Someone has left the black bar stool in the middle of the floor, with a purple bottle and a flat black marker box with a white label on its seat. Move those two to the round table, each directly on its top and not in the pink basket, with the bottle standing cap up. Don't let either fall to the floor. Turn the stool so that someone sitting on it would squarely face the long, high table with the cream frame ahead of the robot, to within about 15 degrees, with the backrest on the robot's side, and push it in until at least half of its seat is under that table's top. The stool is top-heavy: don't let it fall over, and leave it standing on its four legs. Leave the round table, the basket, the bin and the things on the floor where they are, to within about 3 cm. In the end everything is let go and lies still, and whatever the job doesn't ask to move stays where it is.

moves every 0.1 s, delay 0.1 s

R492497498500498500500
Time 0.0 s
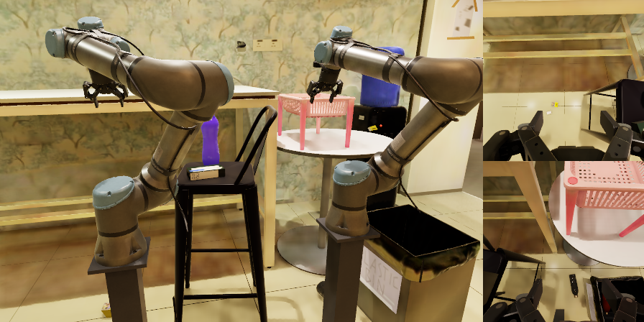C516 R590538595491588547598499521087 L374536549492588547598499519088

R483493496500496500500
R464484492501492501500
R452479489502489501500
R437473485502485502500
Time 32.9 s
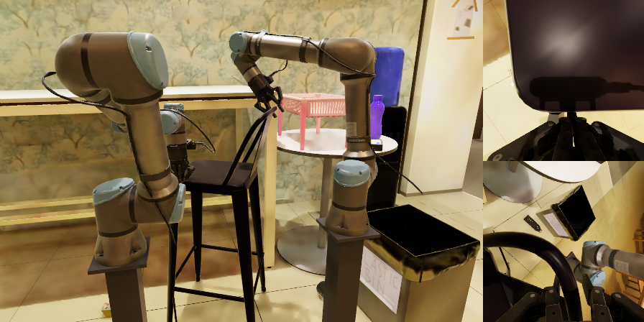C516 R543546575556579473571438466037 L440613532504600499596496473000

R500500477500511500500 L487499520501510501500
R500500477499510500500 L488499520501510501500
R499500477500510500500 L488498520501510501500
R498500477500511500500 L489498520501511501500
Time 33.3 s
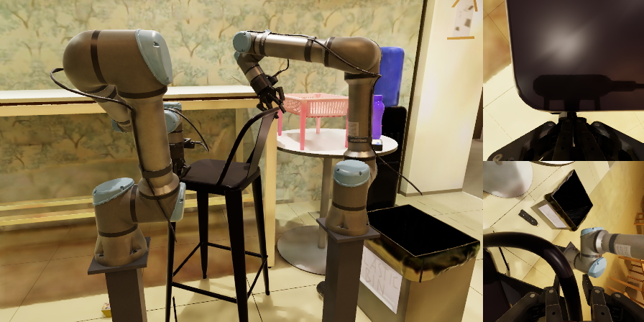C516 R543546567552579466566438457037 L436613538502600499592497460000

R497500476500511500500 L489498520501511501500
R497499476500511500500 L490499521502511501500
R495500476500510501500 L491499521502510501500
R494500477500510501500 L491499521501510501500
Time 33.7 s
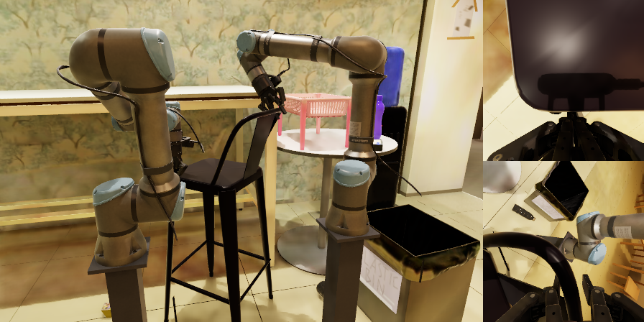C516 R542546559547579459559438448037 L432613545501600499585499448000

R493500477499510500500 L492498521501510501500
R493500477499511500500 L492498521501511500500
R492500477500511500500 L493499521502511500500
R491500477500511501500 L493499521501511500500
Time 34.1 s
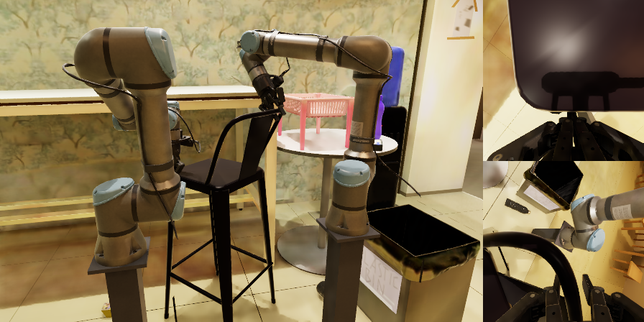C516 R540546550541578453551438441037 L429613552500600500578500437000

R489500477500511500500 L494499522501510501500
R489500477500511500500 L495498522501510501500
R488500478500510500500 L495499521502510501500
R488499478500510501500 L496499521502511500500
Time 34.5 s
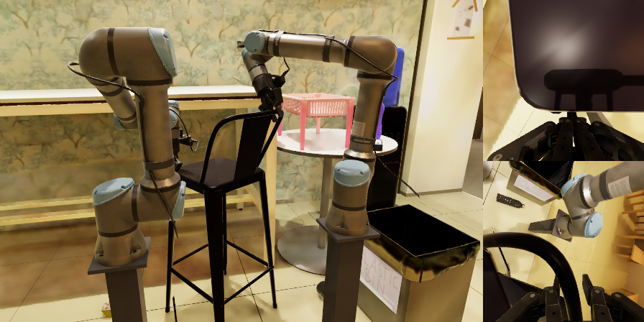C516 R537546542534579448543438434037 L427613559499600501569502427000

R486500479500510501500 L496499521501511500500
R486500478500511500500 L497499522501511500500
R484500479500511500500 L498499521501510501500
R484500479499511500500 L498499521502510500500
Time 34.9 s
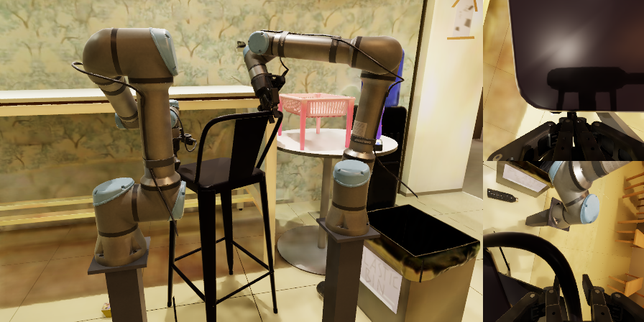C516 R532546535526579445533439429037 L425613566498600502558503418000

R483500480500510500500 L499499521501511500500
R483500481500510500500 L500499521501511500500
R481499481500510501500 L500499521501511501500
R481500482499511501500 L501499520502510500500
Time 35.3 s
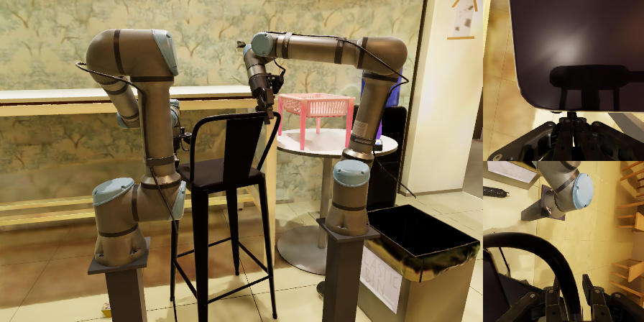C516 R526546527519579442523439425037 L425613573498600503546504411000

R480500482500511501500 L502500521502511500500
R480500483500511500500 L502500521501511500500
R478499483500510500500 L502500521501511500500
R478499484499510500500 L503499520501510500500
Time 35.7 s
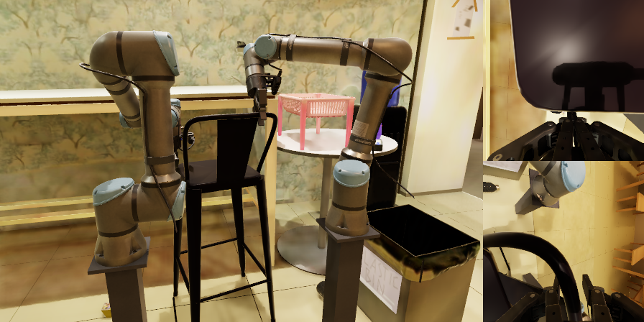C516 R519546521510579439513439422037 L425613580498600505534506406000

R481500486500509500500 L504499517501509500500
R484500489500508500500 L504499514501508500500
R489500493500505500500 L503500509501505500500
R492500496 L502500507501503499500
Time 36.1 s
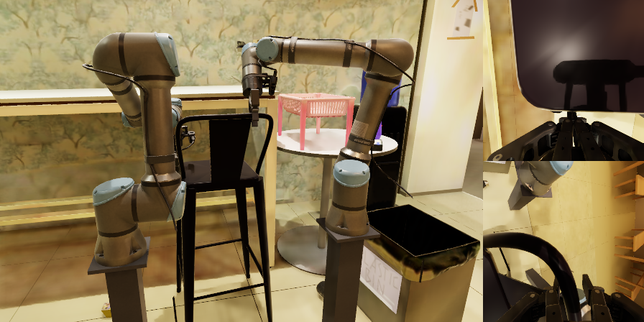C516 R513546517504579439504438421037 L425613586498600506523507403000

R496500498 L502500504
R497500499 L502500503
hold
hold
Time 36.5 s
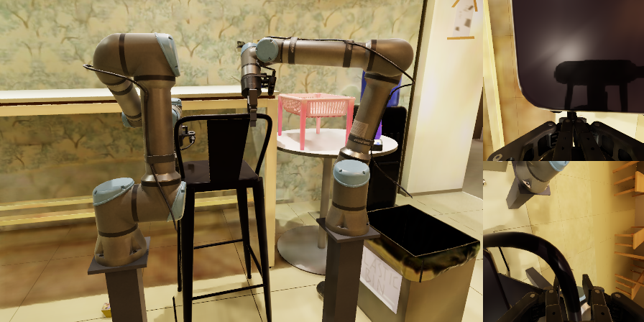C516 R512546516503579438503438421037 L426613587499600507522507403000

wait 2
R503499501 L497495500
R506499503500501501500 L492490498500501500500
R509495507 L488478495500501499514
R509493510 L488470493500501497506
R507481518 L490462491501500495513
R504472524 L490460490501500494500
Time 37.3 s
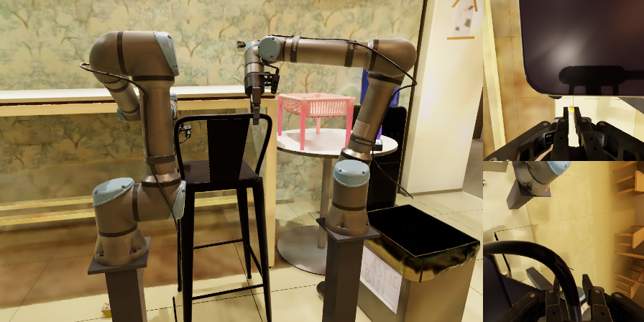C516 R514545518502579438503438421037 L422607585501600507521506402012

R502463530501500500508 L490458489501500494514
R501462531501500500508 L490458490500500493509
R505463509507495502510 L491459489501500494516
R509466485512490503500 L491459490501500494509
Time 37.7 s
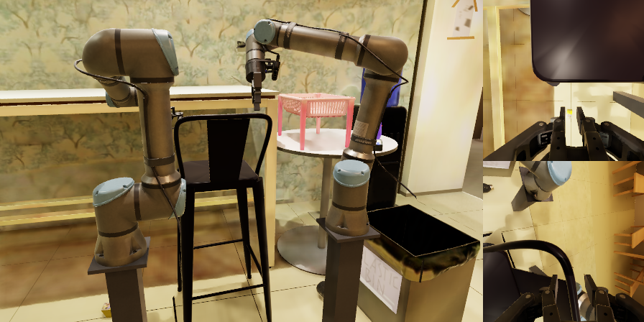C516 R516531528502580439504439421045 L419590581510599507521505402021

R515477452519482506505 L490459489501501494515
R518486437522478507500 L490458490500501493509
R520509431521472510506 L490458489501500493515
R519526437518469511500 L491458489501500494509
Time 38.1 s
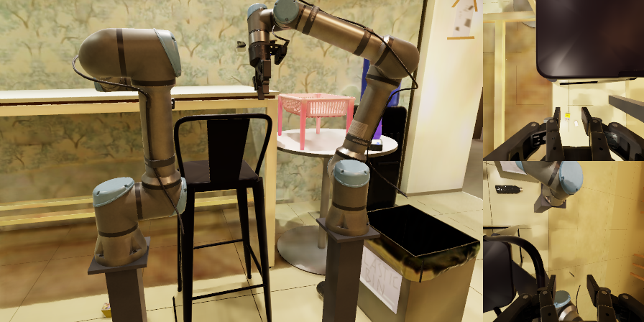C516 R521523511507592461527460412050 L415575577518598508521504402037

R517549445515465512507 L490459489501500494515
R516559448513463512500 L490459489501500494508
R512568457511465510507 L490459489501500494516
R508570462509468509500 L491458489501500494509
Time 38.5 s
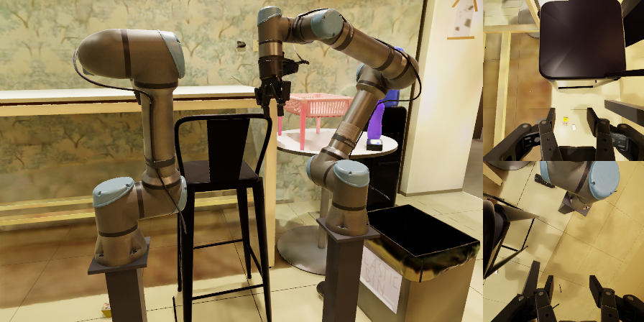C516 R527538493506598480563481425057 L412562573525596508521503402053

R501574473507474506505 L491459489500500494516
R497577480505477505500 L491459489500500493508
R491581490504482503500 L490459488501500493515
R489583494503485502500 L490458489501500494508
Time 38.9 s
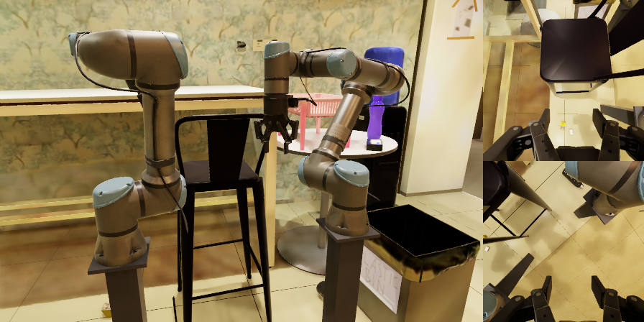C516 R528569481502600492589495454062 L408545568534594509522501402069

R487584497502487501500 L491460489501500494515
R487584497502486501500 L491461490501501494508
R486584498502486501505 L493471492501500495510
R486584499503487501505 L494478494500500497500
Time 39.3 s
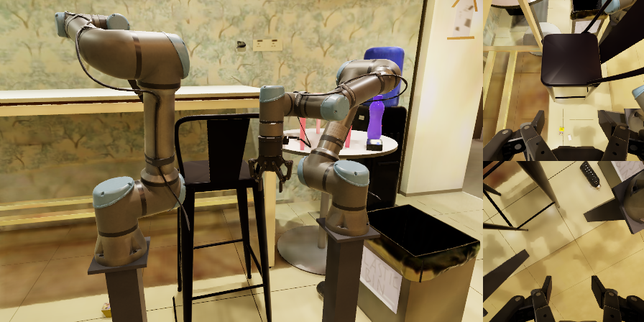C516 R523600479501600495596498471063 L405531564541591510521501402084

R486584502504488500506 L498490497
R486584504505487500500 L498495499
R485583507506488500500
R485583509507488500500
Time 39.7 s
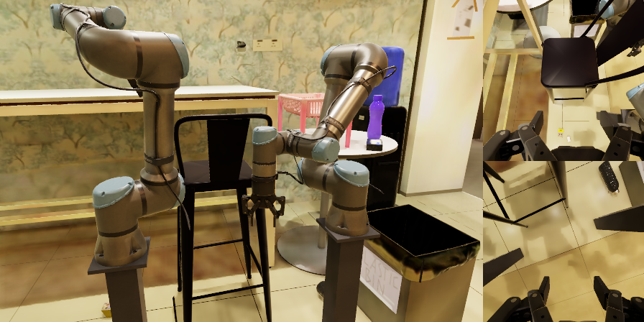C516 R518627479501600499599499485069 L404527563543590509521500402087

R484582513509489500500
R484582515510489500500
R483581519511490500505
R482581521512491499505
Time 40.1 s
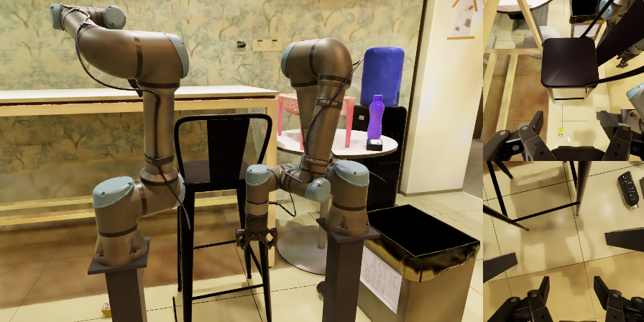C516 R512661484499599511600500502069 L404527563543590509521500402087

R480580523513491499507
R480580524514492499500
R480580526514492500500
R480580526514492500500
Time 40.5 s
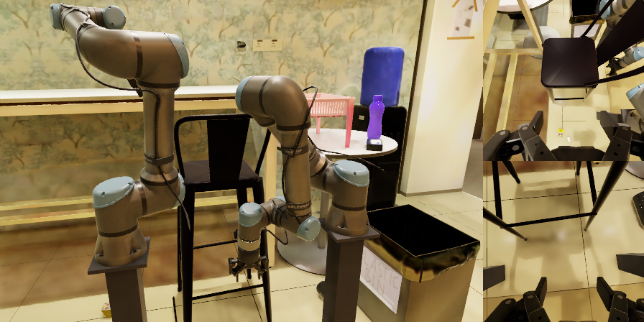C516 R505691492498596528599498513076 L404527563543590509521500402087

R480580526514491500500
R480580526514491500500
R480575531514493501500
R480570535513494501500
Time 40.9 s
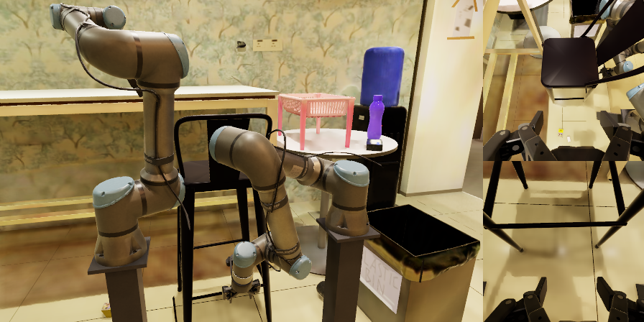C516 R497720502494590544597495523076 L404527563543590509521500402087

R480554544510497503500
R480542550508499505500
R483527549505502506500
R486521542504502505500
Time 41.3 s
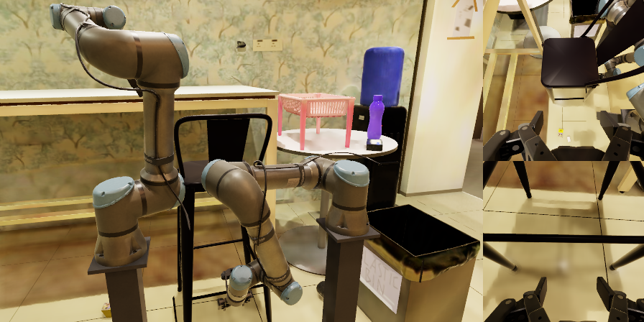C516 R489740518489583555596496526076 L404527563543590509521500402087

R490513530503502504500
R493510521502501503500
R497505510
R499502505
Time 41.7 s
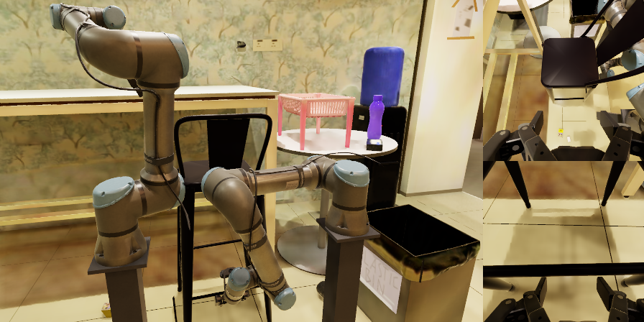C516 R486744528486581558597500524076 L404527563543590509521500402087

hold
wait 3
R497500504
R494501508501499500500
R492501512
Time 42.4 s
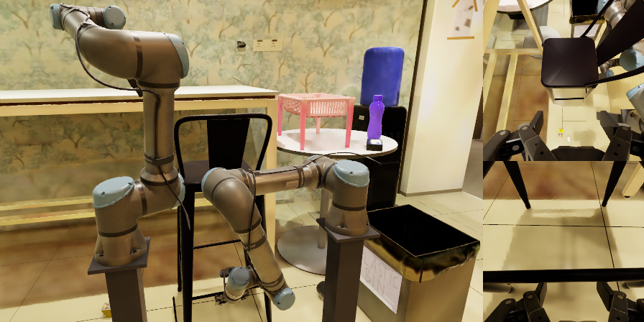C516 R485745529486580558597500524076 L404527563543590509521500402087

R492501512
R494500511
R497500508
R498500508
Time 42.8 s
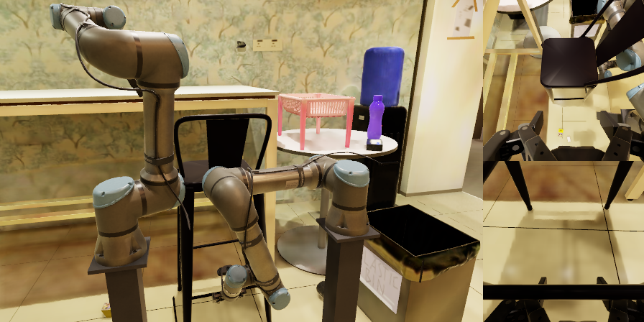C516 R483745534485580558597500525076 L404527563543590509521500402087

R498500509
R498500511
R498500512
R497500514
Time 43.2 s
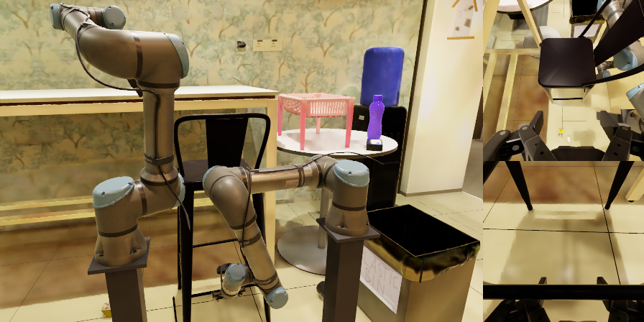C516 R482745537485580558597500525076 L404527563543590509521500402087

R497500515
R497499516
R497500516
R496500516
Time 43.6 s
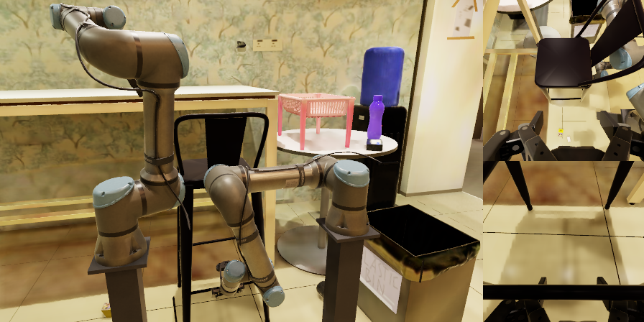C516 R481745541485580558597500525076 L404527563543590509521500402087

R496500523
R497499519
R494499530
R497499516
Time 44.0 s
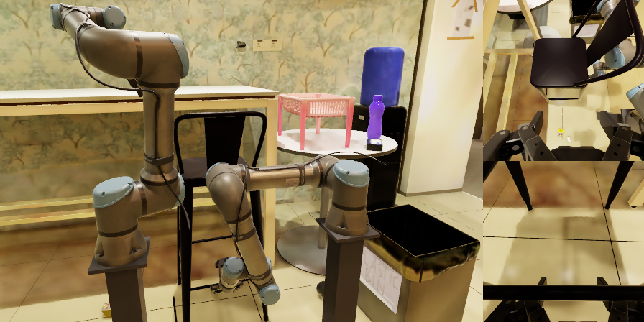C516 R480745546485580558597500525076 L404527563543590509521500402087

R495499526
R497500516
R496500516
R497500516
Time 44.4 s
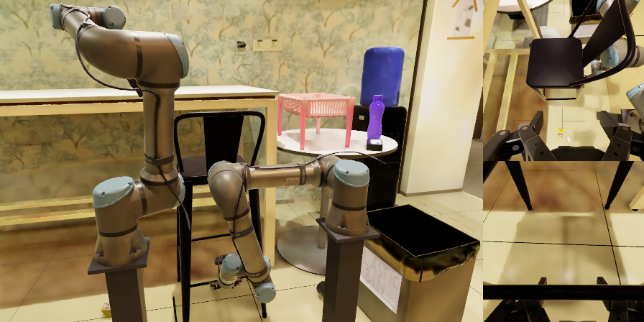C516 R478745553485580558597500525076 L404527563543590509521500402087

R497499516501501500500
R496500516
R497500516
R496499516
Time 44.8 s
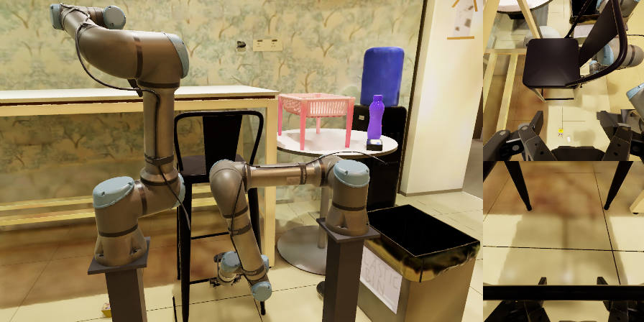C516 R477745558486580558597500524076 L404527563543590509521500402087

R497499515
R496499515
R496499516
R496500516
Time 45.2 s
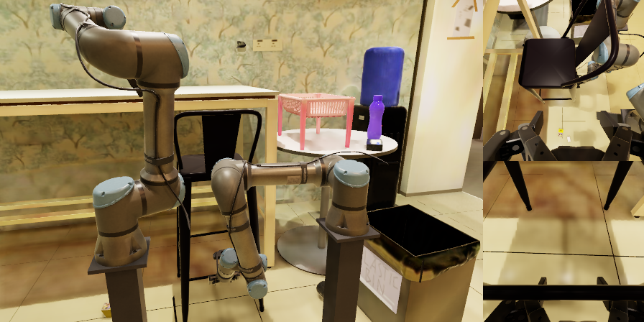C516 R476745563486580559597499524076 L404527563543590509521500402087

R495500521
R494499523
R494499529
R497499518
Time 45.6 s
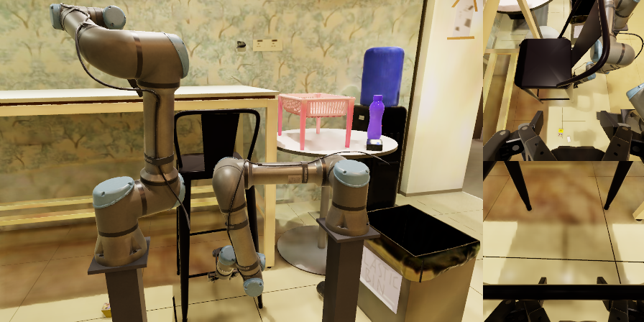C516 R475745567486580558597500524076 L404527563543590509521500402087

R494499530
R496499516
R496500516
R497500516
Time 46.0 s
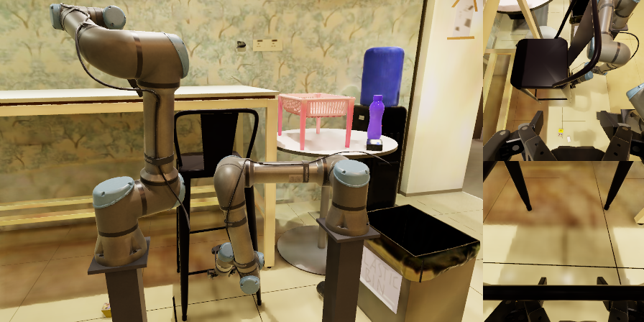C516 R473745575486580559597500524076 L404527563543590509521500402087

R496500516
R497499515
R496499516
R497499516
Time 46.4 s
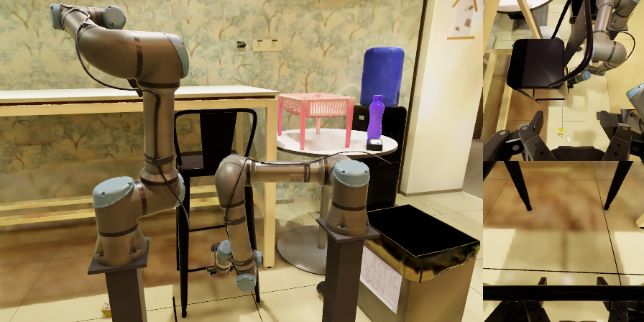C516 R472745580486580558597499524076 L404527563543590509521500402087

R496499516
R496500516
R496500516
R497500516
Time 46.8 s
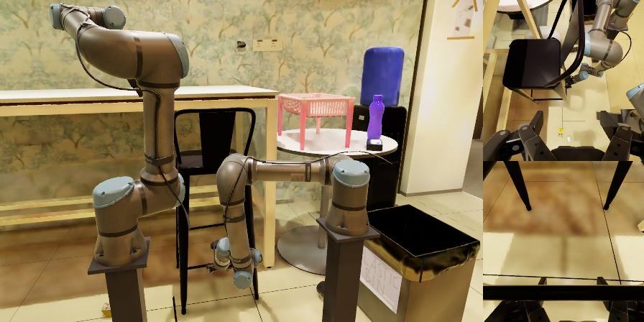C516 R471745586486580559597500524076 L404527563543590509521500402087

R497499515
R496499516
R496499516
R496499516
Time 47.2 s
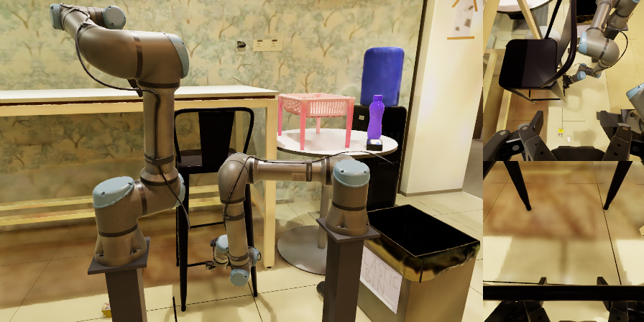C516 R470745591486580559597499524076 L404527563543590509521500402087

R497500516
R497500516
R496500516
R496499516
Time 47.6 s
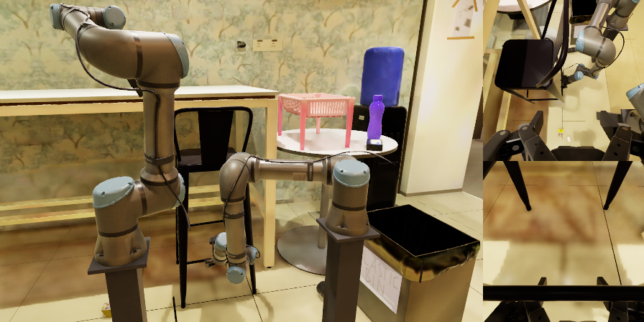C516 R468745596486580559597499524076 L404527563543590509521500402087

R496499516
R497499516
R496500516
R496500516
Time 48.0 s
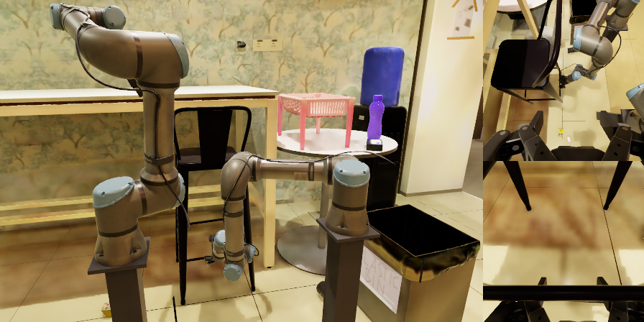C516 R467745602486580559597499524076 L404527563543590509521500402087

R496500516
R494499523
R494499526
R497499517
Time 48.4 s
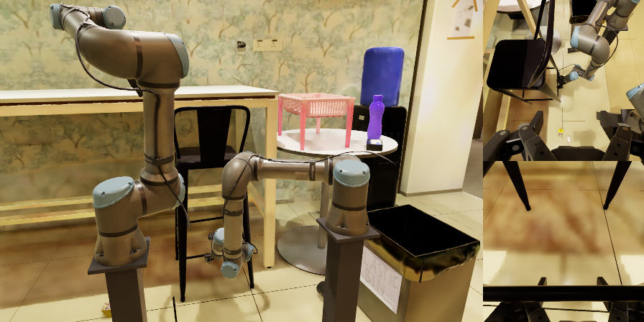C516 R466745608486580559597499524076 L404527563543590509521500402087

R496500515
R499499507
R501499496
R505482478
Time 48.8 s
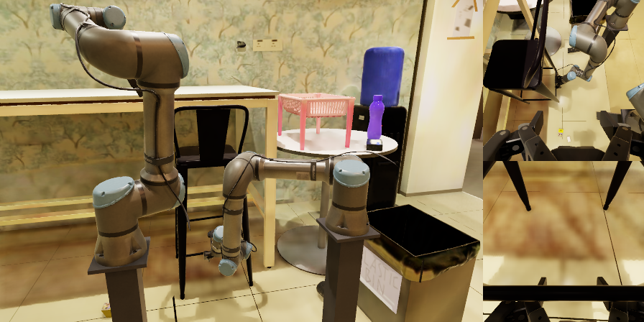C516 R465745611486580559597499524076 L404527563543590509521500402087

R505464468
R503468475
R500486491
R499500501
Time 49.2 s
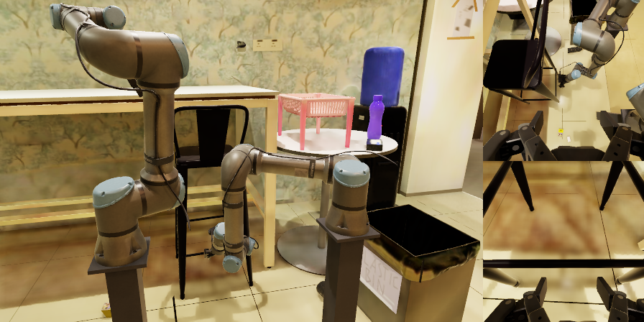C516 R467736603486580559597499524076 L404527563543590509521500402087

R499500502
R500500500
R500500500
hold
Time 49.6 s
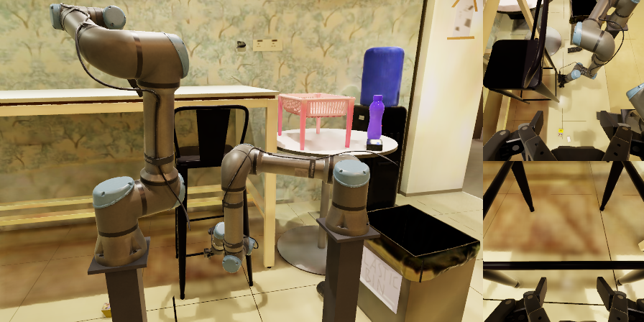C516 R467736603486580559597500524076 L404527563543590509521500402087

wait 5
R501496495500500500505
R502492490500500500505
R504482479500500500507
R506476471
R508471464500500500505
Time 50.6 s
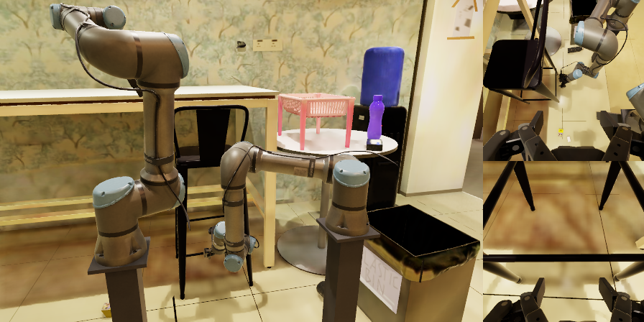C516 R468732598486580559597499524082 L404527563543590509521500402087

R508470463
R507473468
R505477473
R504485482
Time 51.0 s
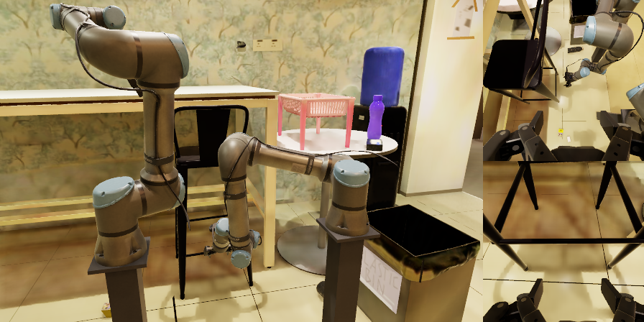C516 R471722586486580558597499524086 L404527563543590509521500402087

R503489487
R502495494
R501497497
hold
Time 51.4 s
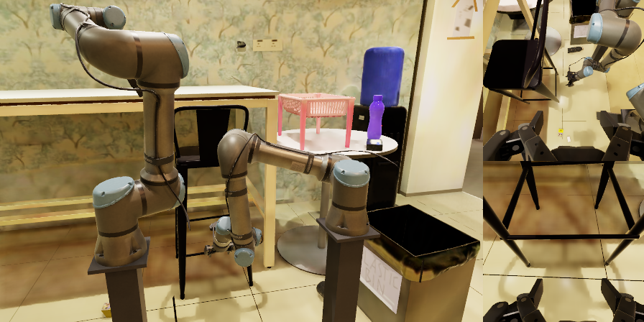C516 R471719581486580558597500524086 L404527563543590509521500402087

hold
hold
hold
hold
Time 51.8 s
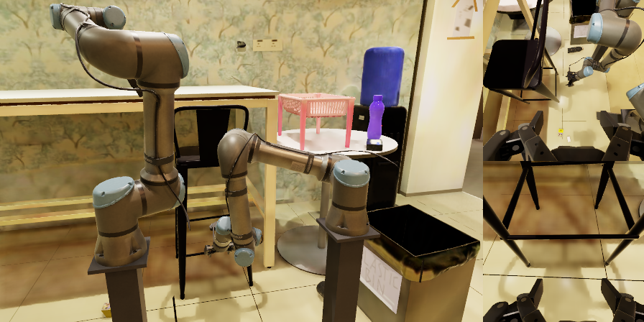C516 R471718581486580559597500524086 L404527563543590509521500402087

hold
hold
hold
hold
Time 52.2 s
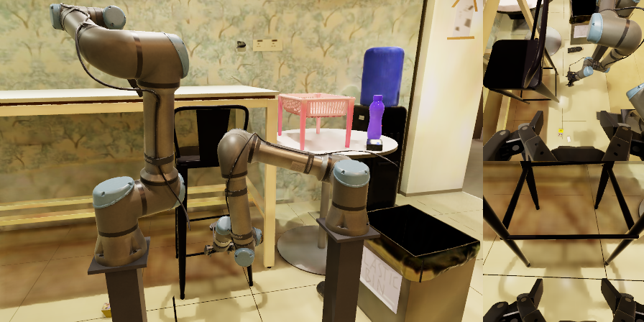C516 R472718581486580559597499524086 L404527563543590509521500402087

hold
hold
hold
hold
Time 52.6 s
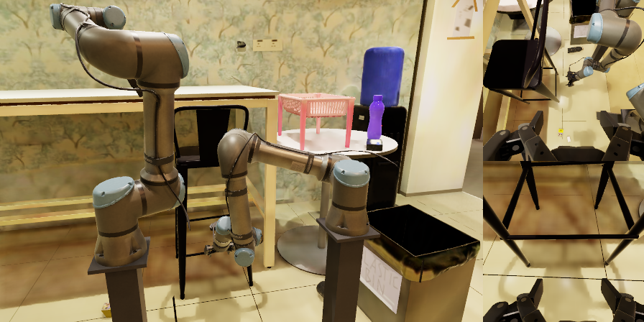C516 R472718581486580559597499524086 L404527563543590509521500402087

done
